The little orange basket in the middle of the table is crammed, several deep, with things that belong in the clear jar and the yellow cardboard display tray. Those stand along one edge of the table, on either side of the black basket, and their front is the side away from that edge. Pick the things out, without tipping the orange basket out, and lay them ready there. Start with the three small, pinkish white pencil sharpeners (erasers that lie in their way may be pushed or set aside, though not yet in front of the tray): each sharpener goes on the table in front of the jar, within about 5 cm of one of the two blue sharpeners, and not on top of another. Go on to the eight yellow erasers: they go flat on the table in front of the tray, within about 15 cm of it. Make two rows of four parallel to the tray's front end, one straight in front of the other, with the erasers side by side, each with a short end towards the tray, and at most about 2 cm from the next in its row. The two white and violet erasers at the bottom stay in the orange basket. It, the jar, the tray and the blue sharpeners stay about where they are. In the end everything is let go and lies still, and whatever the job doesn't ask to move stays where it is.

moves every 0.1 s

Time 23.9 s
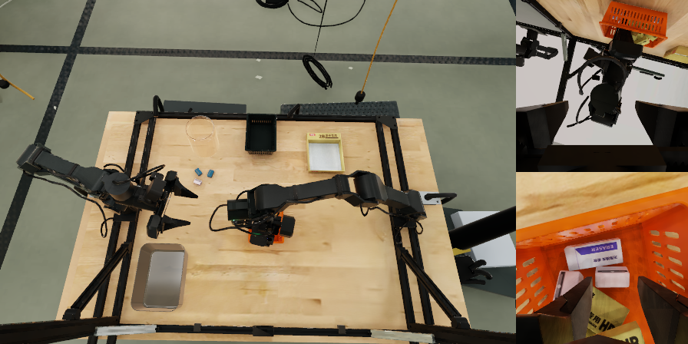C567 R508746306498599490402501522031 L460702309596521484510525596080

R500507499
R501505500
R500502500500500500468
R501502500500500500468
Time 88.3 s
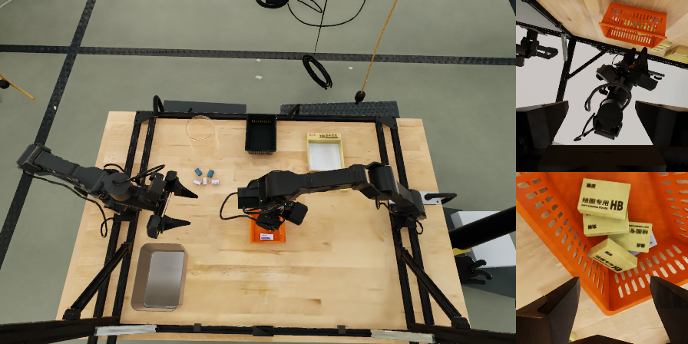C567 R516734321502599515412495547049 L460702309596521484510525596080

R485497466504512503500
R489498470504511503500
R493499474502509503500
R495500482501506502500
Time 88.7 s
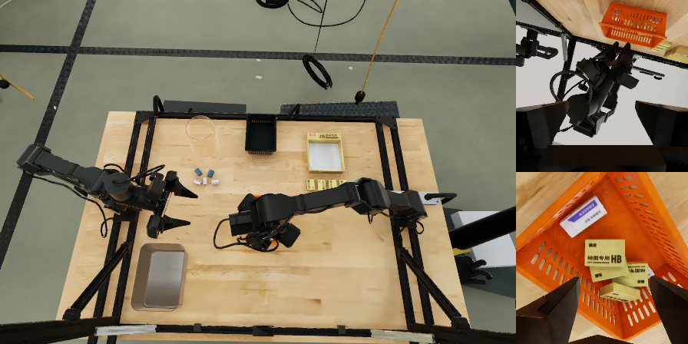C567 R512734309501598520420489559049 L460702309596521484510525596080

R497500490501503501500
R499500496
hold
hold
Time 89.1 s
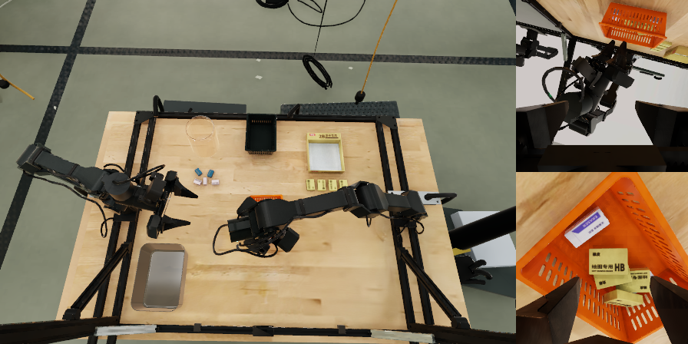C567 R511734308501598521421488560049 L460702309596521484510525596080

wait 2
R501506502502501499500
R501512504504501498500
R501510503503500498500
R501510502502500498500
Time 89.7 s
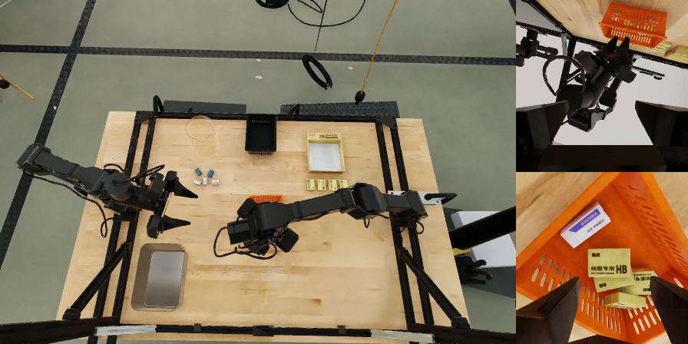C567 R512737309503597525421487560049 L460702309596521484510525596080

R501512503502500497500
R501509503502500497500
R501509503501500497500
R501511503500500497500
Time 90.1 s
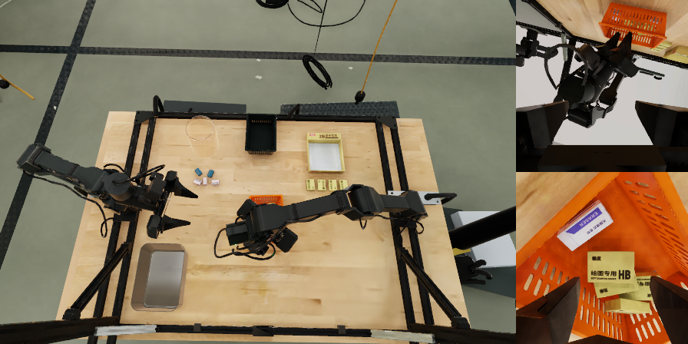C567 R512741310507596527420489560049 L460702309596521484510525596080

R501509503
R501510503
R501512503
R500509502
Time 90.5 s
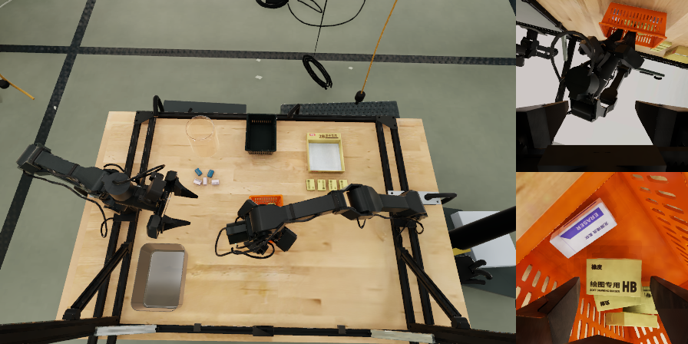C567 R512745311508596526420490560049 L460702309596521484510525596080

R500506501
R500507502
R500506502
R500503501
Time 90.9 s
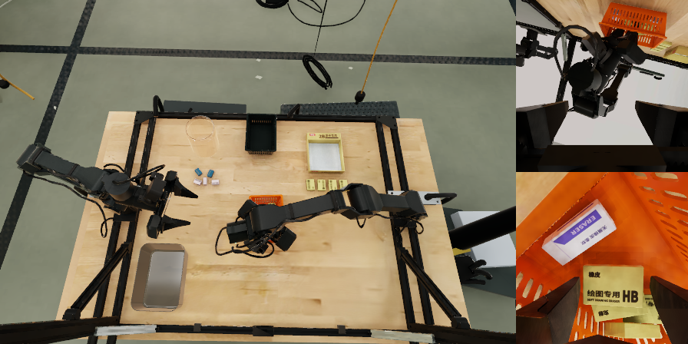C567 R512748312508596526420490560049 L460702309596521484510525596080

R500500500500500500460
R501501500500500499460
R501500500500500500460
R500500500500500500460
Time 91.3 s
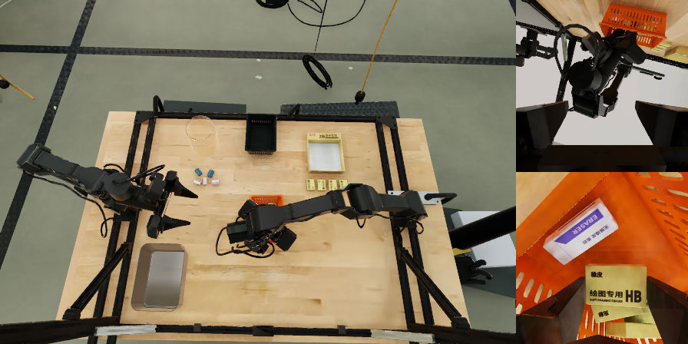C567 R513748312508596526420491560041 L460702309596521484510525596080

R501500500500500500460
R497498498
R495498497
R495492498
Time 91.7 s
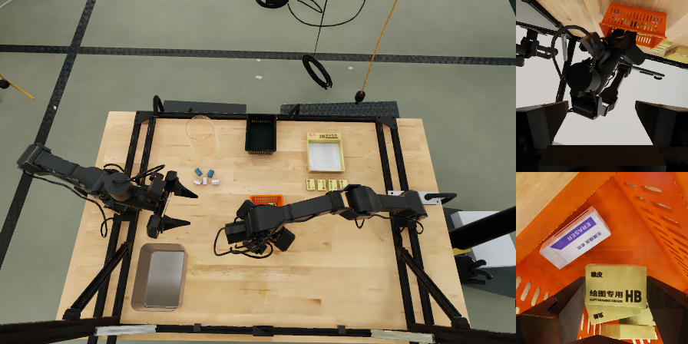C567 R511747311508596526420490560041 L460702309596521484510525596080

R500488499
R501485499500500501490
R500485500500500503490
R500484500499500504490
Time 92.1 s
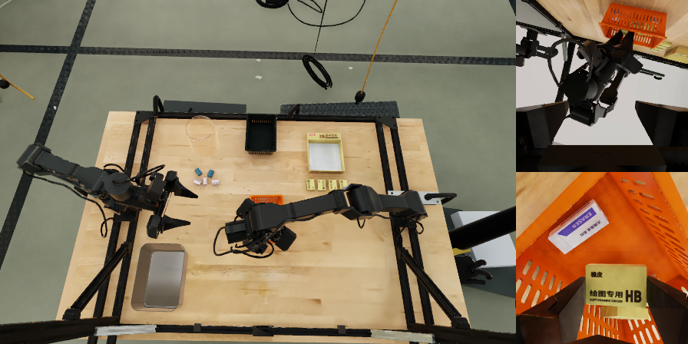C567 R511742311507596526420489559041 L460702309596521484510525596080

R501484501499500504490
R501487500
R500487500500500502490
R501486499500500502490
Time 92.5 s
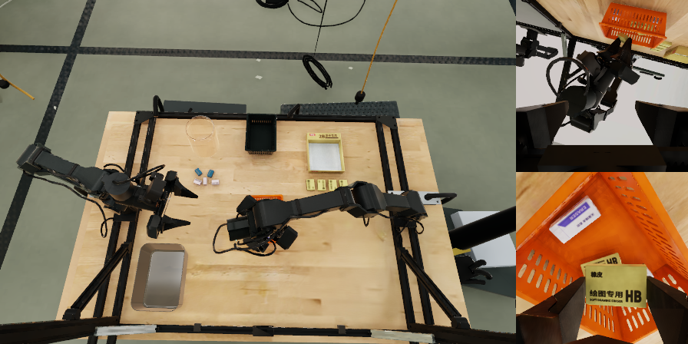C567 R511737311502597526421486560041 L460702309596521484510525596080

R501485500500500503490
R501486500
R500492500
R499498501
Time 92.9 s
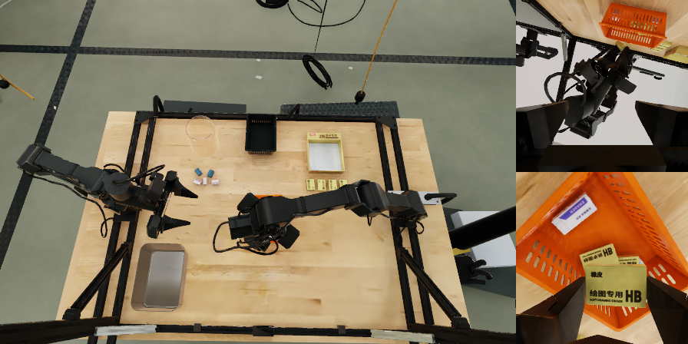C567 R511731311500597526421484559041 L460702309596521484510525596080

R500501500
hold
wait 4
R500499501
R502499504499502501490
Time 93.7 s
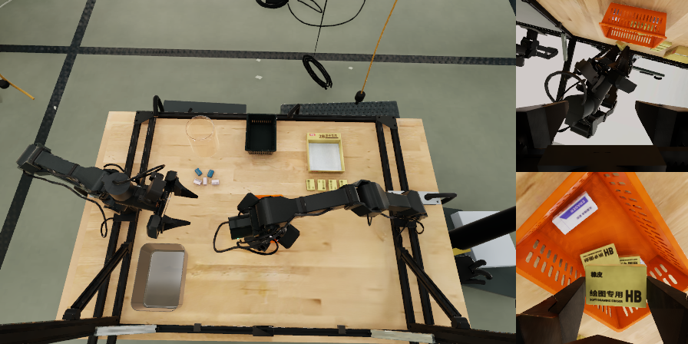C567 R512732311500597526421484560041 L460702309596521484510525596080

R505498508498504501490
R507497512497505501490
R510496514496507501490
R514497517496509501490
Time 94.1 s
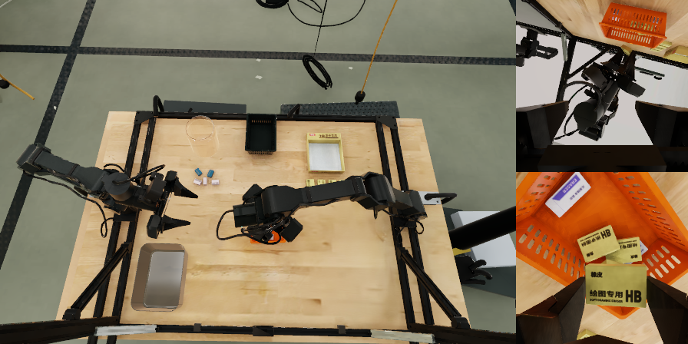C567 R514730315500597522426485565041 L460702309596521484510525596080

R517497519496510501490
R521498521495511502490
R525498522494512502490
R528500522494512502490
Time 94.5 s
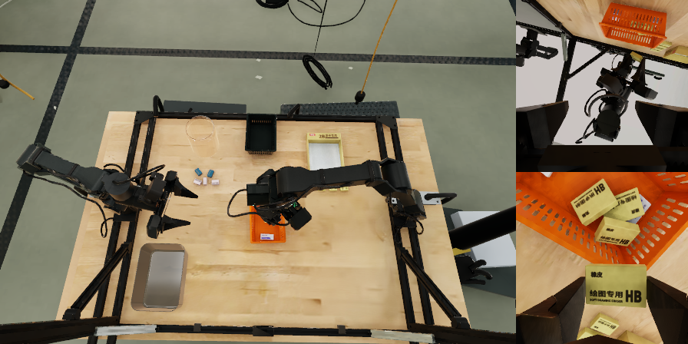C567 R524729325501599515439488578041 L460702309596521484510525596080

R531501521493513503490
R535504520493514503490
R538507518493514503490
R539508515493514503490
